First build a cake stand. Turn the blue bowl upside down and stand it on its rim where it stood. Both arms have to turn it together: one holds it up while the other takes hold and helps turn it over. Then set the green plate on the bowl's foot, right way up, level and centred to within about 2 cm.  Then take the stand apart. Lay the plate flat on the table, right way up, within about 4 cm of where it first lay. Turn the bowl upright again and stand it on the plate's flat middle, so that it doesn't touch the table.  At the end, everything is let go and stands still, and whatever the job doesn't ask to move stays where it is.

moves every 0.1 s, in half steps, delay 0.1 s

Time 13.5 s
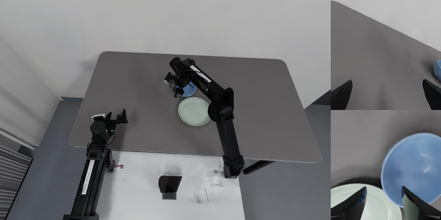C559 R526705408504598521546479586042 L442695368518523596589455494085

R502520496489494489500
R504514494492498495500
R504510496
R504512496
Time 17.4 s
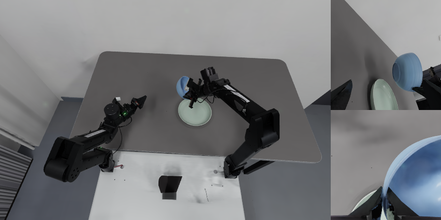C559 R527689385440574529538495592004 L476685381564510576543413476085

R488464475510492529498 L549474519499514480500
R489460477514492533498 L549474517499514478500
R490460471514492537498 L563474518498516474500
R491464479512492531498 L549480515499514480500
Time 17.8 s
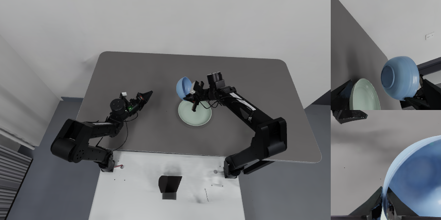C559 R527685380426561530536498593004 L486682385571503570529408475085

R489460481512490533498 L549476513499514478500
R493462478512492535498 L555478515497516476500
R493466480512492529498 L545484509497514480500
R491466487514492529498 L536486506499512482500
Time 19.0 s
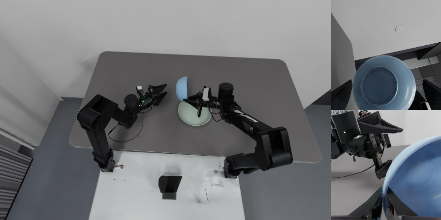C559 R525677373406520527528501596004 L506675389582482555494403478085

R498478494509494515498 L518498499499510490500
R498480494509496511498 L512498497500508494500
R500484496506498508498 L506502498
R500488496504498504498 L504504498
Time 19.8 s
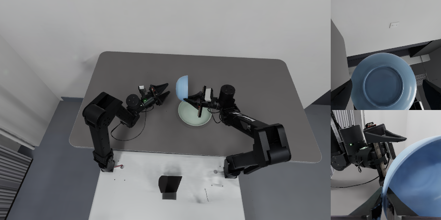C559 R525675373404512526526501596004 L508675389583478552488403478085

R500496498
hold
hold
hold
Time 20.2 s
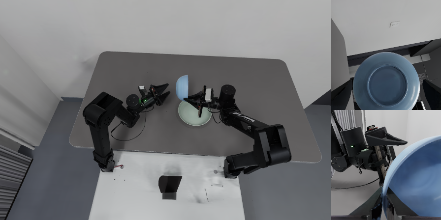C559 R525674372404511526526500597004 L508675389583478551488403479085

L524498497500500502494
L548494493500502504494
L548496499
L535498510498498506500
L517502515498496504500
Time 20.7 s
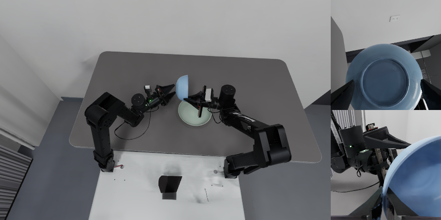C559 R525674372404511526526500597004 L516674387585479548488403478080

L509504511
L502502508
L500502506
L500502504500496502460
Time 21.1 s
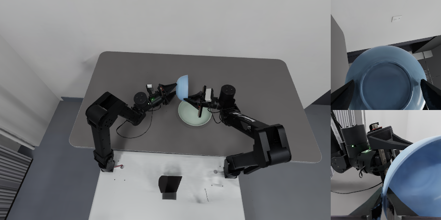C559 R525674372404511526526500597004 L518673388585480549490403479079

L498502504500496502460
L500502504502498502460
L500500502502498500460
L500500502502498500460
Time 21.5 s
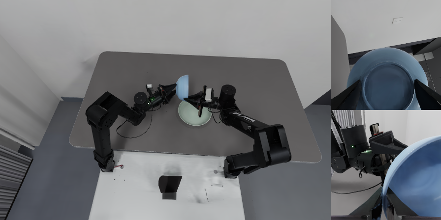C559 R525674373404511526526499596004 L518674389584481550490403479064

L498500502500498500460
R488492503500500508498 L490490507503500510490
R478484507501500516498 L481480511501500518490
R467470514504500526498 L469466514502500528490
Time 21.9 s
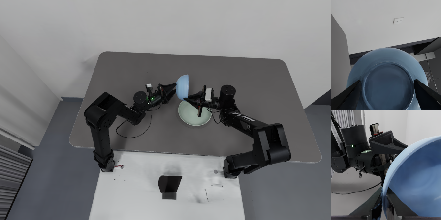C559 R524673373404508526526500596004 L517673389585483551493403479064

R463468516502500530498 L467464516502500530490
R475476512501500522498 L477476509501502522490
R478480507499500520498 L482482507499502518490
R478482505499498518498 L481478509499502518490
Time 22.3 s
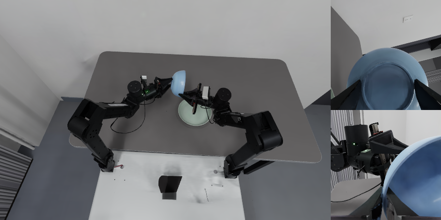C559 R518669376404493527526502596004 L511667392586496551509403477064

R478480507499500518498 L480476507501502518490
R480482507501500516498 L484480505501502514490
R486488505501498510498 L490488503501502510490
R490490505500498508498 L492488502500502508490
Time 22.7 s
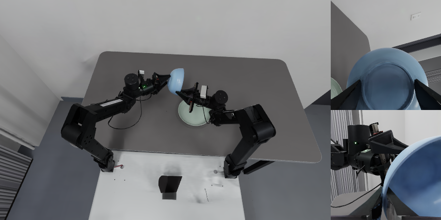C559 R514666378405483527527505596004 L508663394586505551519405477064

R488488503500498508498 L492486500500502508490
R488490503500500508498 L492488500500502508490
R488490503500500508498 L492488500500502508490
R488490505501500510498 L492488502500502508490
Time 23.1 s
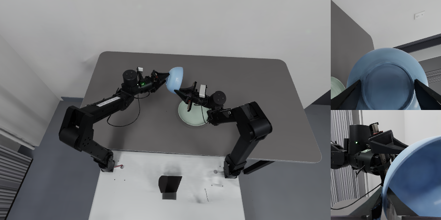C559 R513664378406478527526506596004 L506661395586509551524406477064

R490492503500500506498 L494490500500502506490
R496494500 L498494498
L500496498
hold
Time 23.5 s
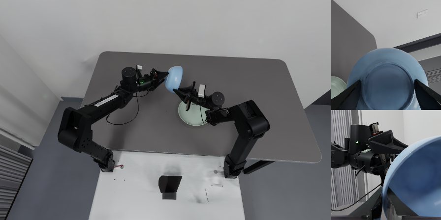C559 R511663379407475527526507596004 L505660395586512550526406476064

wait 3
R498500500500498500528
R498500500500498500528
R500502502500500500520
R504504506 L500496502
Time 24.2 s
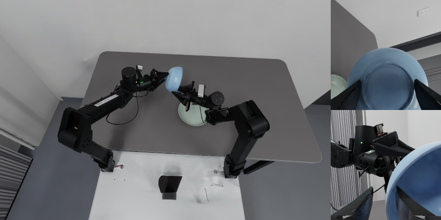C559 R510663378406475524524505597028 L505661395586512549527407476064

R504502506 L500496502
R502502506 L500496502
R502502504
R518508497500502492506 L498500504500498504490
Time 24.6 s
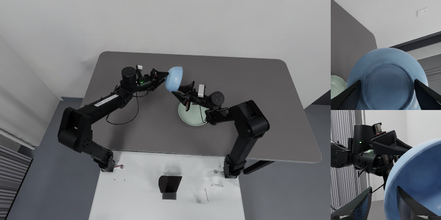C559 R511663378406475525524506597030 L505660395586512549526407476064

R532516492499504482506 L496502504502500508490
R541524483500504466500 L498508508505504520490
R541534477499502458500 L503512514510508529490
R541544475499500454500 L509522517510510535490
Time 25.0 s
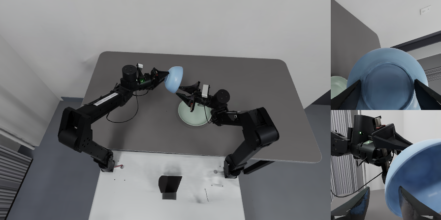C559 R517664377405487528528502596035 L505660396586517549533409474064

R536554474499500452500 L513532517508510536490
R536554470499502452500 L519540519508510536490
R534550468501500452500 L523542523510510537490
R534552470501502452500 L528544528510510537490
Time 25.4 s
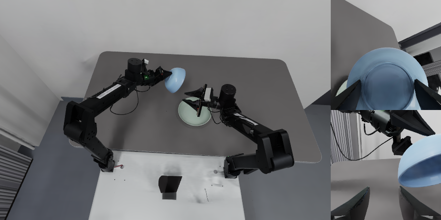C559 R525672372406515531530494595035 L508665400583532545549420466064

R536554470501502452500 L528546530510510537490
R534554468501502454500 L530550532510510537490
R532552468501502454500 L532552532510510537490
R528550470503502454500 L534554534508510538490
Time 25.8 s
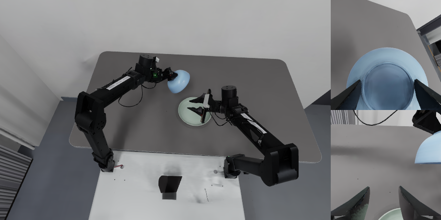C559 R532681367416542533530486594035 L515673407577547543563435458064

R526548472503502454500 L534556534508510536490
R524546474503502454500 L534560534508510536490
R524544474503502454500 L534560534508510538490
R523542477503502456500 L532560532508510538490
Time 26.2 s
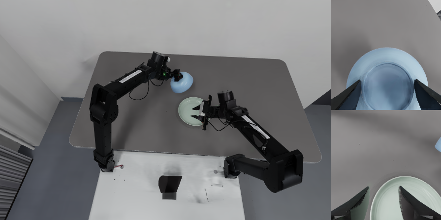C559 R537691361433565535526477594035 L522683414569560542572452450064

R521542479503504456500 L532560530508510538490
R519542483501504456500 L528560526508510538490
R519544483501504456500 L526562526508510538490
R517542487501504456500 L521560523508510538490
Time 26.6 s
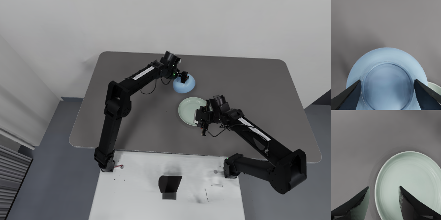C559 R540700357455581537520469593035 L529692421557571542577472443064

R513534491502506462500 L515556517506510536490
R510522495500504474500 L507540510504506526490
R506514500503504478500 L502534506501506522490
R502510502503504478500 L502532506503506522490
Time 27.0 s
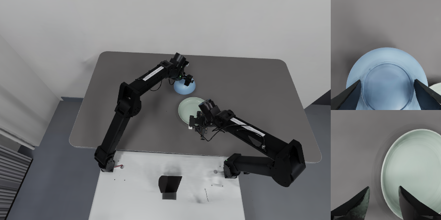C559 R543707355476590537513465593035 L533700424546578543577489437064

R502510500501504478500 L502536504503504522490
R502508500501504484500 L498534502501504520490
R500506502501502486500 L500528500499502512490
R500504504501502484500 L498526498498502506490
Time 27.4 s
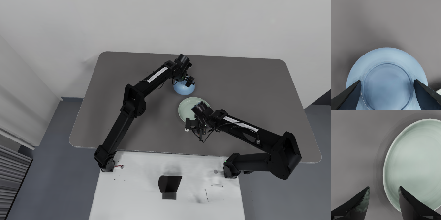C559 R544710355490592538509463593035 L534704426539581544576498435064

R498506504501502484500 L498526500
R500506504501504484500 L498526500
R498504502501502486500 L500518502
R498498502502502494500 L498518500
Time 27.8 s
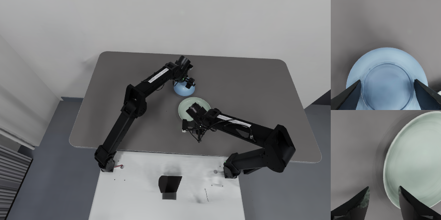C559 R545712355501593538506462592035 L534706425539581544576499435064

R498496500 L498512500
R496496500 L498512498
R496496500 L496510498
R496496500 L496510498
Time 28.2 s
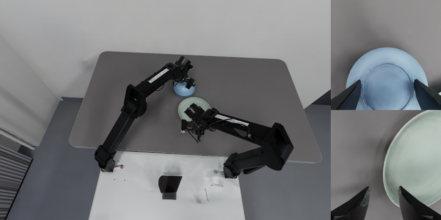C559 R545712355504592538505462592035 L535707426539581544576499435064

R496496500 L496510498
R496498500 L496508498
L496508498
L498506500
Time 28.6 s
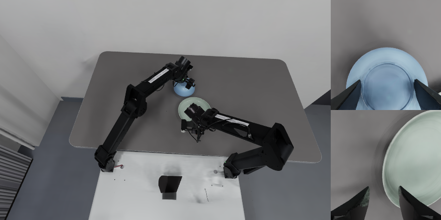C559 R545711356503592538506461592035 L534707425539581544576499435064

L498504500
hold
hold
hold
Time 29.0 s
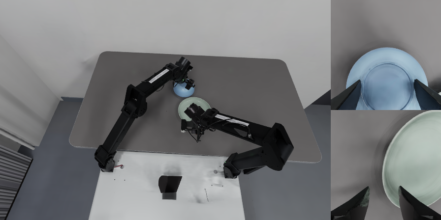C559 R545711356503592538506461592035 L534708425538582543576499435064

R503526510500500500493 L498514498
R503550520500500500492 L496528496
R505558524500498500495 L500528500
R501550522 L504514506
R499536518 L506504508
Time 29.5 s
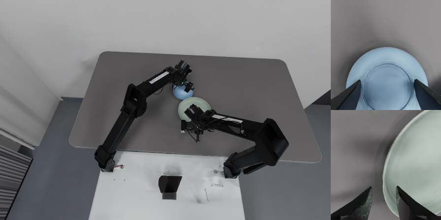C559 R545719359504592538506462592028 L533714424537582543576499435064

R499528512 L504504506
R498516506500498500472 L504504504498500500518
R500508502500500500472 L502502502498500500518
R502504498500500500485 L500502498498500500516
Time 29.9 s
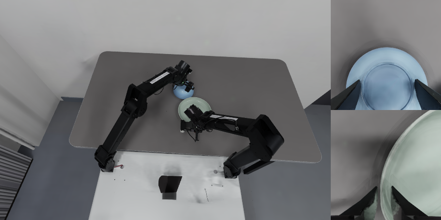C559 R545723361503592539506461592009 L534714426538582544576500435071

L498504498
L498504498
L500504498
L500504496
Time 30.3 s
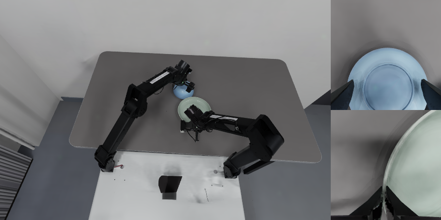C559 R545724361503592538506461592003 L534714426538582544576500435081

R500474504 L489480489
R498446506 L481456481
R492420527 L454428465
R489414543 L429422452
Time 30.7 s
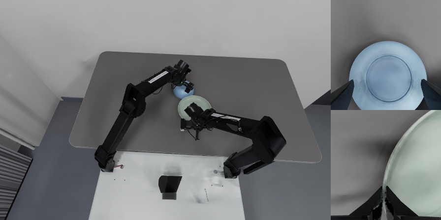C559 R544718362503592538506462592003 L531711423537583542576500435081

R489438547 L425442455
R491462543 L436460464
R488474541 L444474463
R492478529 L464480474
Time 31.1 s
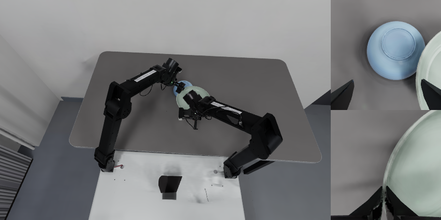C559 R542707370503592538507462592003 L516702414536583542576499436081

R490482535 L462480476
R487486543 L452484469
R483484553 L440482464
R488486537 L461480478
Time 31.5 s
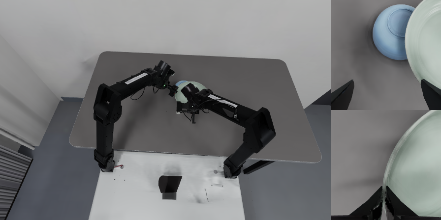C559 R539705377503593538507462592003 L506700407537583542576499435081

R488492541500500498498 L460484476
R483496553 L452490469
R482496561 L442488466
R487496543 L460486476
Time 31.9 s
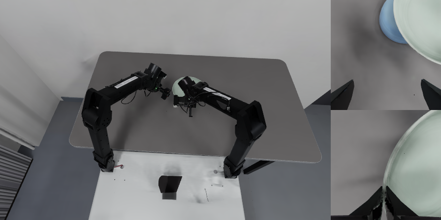C559 R536704385504593537507462592003 L498699402537583542576499435081

R488498539 L479490485
R488502539500500500498 L491492491
R488504539 L494492494
R490504531 L496490496
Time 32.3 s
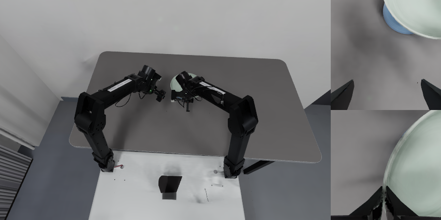C559 R534705394504593537507462592003 L491698399537583543576499435081

R491502525 L496492496
R495500522 L498492496
R495498520 L498490498
R495498518 L498490498
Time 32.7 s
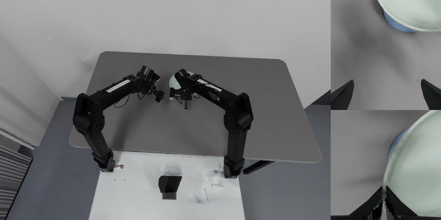C559 R532706398504593537508462592003 L490698398537583543576499435081

R495500518 L498492498
R495500518 L498492496
R497500514 L500492498
R498498508 L502492500
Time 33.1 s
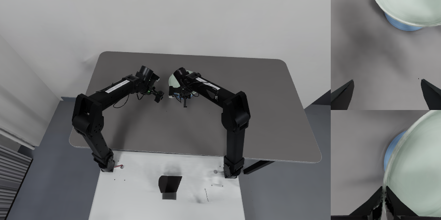C559 R531706401504593537508462592003 L489698397537582543576499435081

R500498504 L502492500
R500498504 L502492500
R500496504 L502492500
R500498504 L502494500
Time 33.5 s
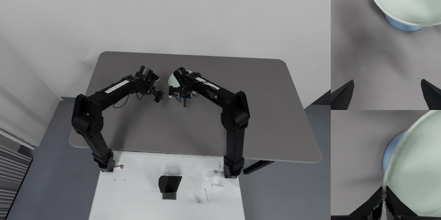C559 R531706401504593537507462592003 L489697397538582543576499435081

hold
hold
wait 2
R504510506
R507520512502502502498
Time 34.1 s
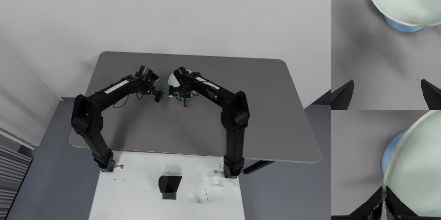C559 R531706402504593538507462592003 L490697397538582543576499435081

R505522512
R502520508
R498510502500498500526
R500506500500500500526
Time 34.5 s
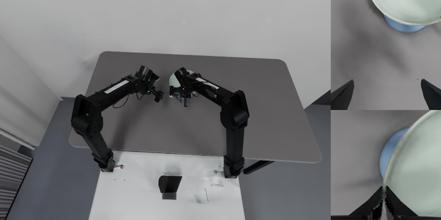C559 R532709403504592539508461592006 L490697397538582543576499435081

R500504498500500500519
R500506496
R502506496
R502506496
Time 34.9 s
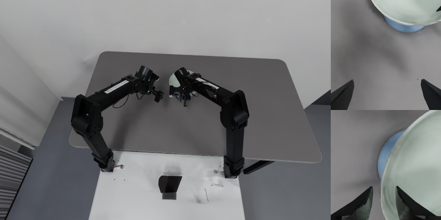C559 R532709404503592539508461592027 L490697397538582543576499435081

R502504496
R501484488
R499466482
R499448478
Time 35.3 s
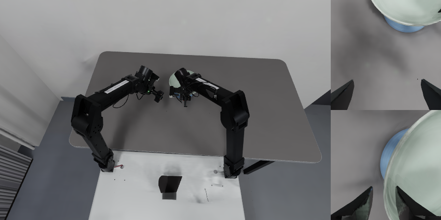C559 R532708403503592538508461592027 L490697397538582543576499435081

R497444478
R499464484
R500486492
hold
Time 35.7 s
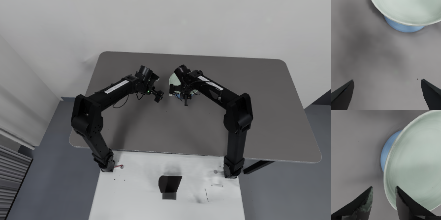C559 R531700399503592539508461592027 L490697397538582543576499435081

hold
hold
R502516508
R501534518
R503544522
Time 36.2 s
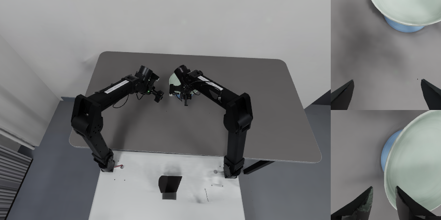C559 R531702400503592539508461592027 L490697397538582543576499435081

R503542518
R499528514
R499520512
R500512506500498500473
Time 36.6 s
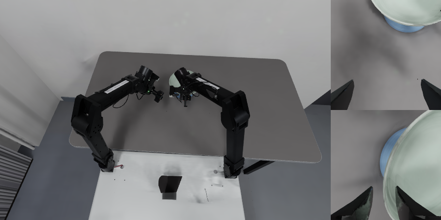C559 R532708403504592539509461592027 L490697397538582543576499435081

R500506504500498500473
R500504502500498500485
hold
hold
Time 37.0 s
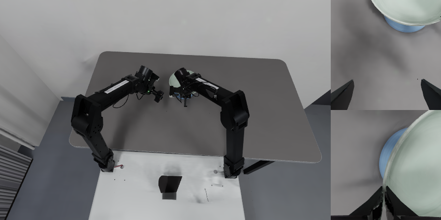C559 R532709403504592539508461592003 L490697397538582543576499435081

hold
R503488488
R508474471
R515470447 L502500502
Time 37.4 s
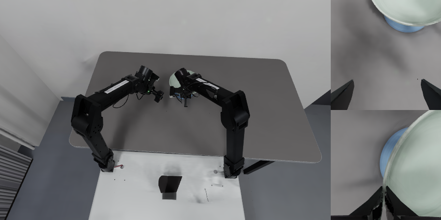C559 R532709403504592539508461592003 L490697397538582543576499435081

R516472435
R518476429 L504500502
R511484457 L504500502
R514490459 L525502516
